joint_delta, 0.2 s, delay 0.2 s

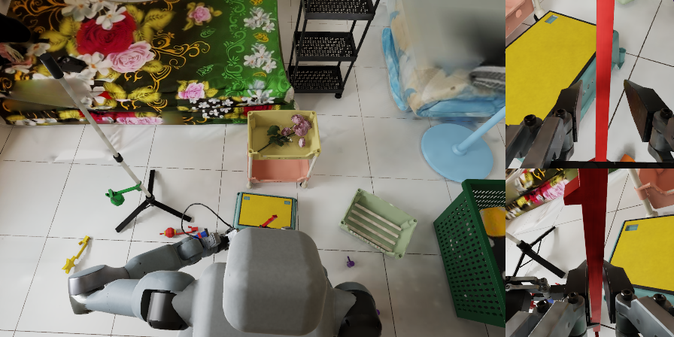R joints -96 70 13 114 33 -17 -11, 336 -8 260, 68 62 -40, 38 -76 -52, 12. L joints 58 -33 31 -103 -27 -2 8, 313 40 192, 39 -75 -53, -89 -45 -3, 36. Camera -48 40 1535, 45 1 -89, 6 -100 2

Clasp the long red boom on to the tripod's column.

R500500500500500500500488 L536623482414459462489501
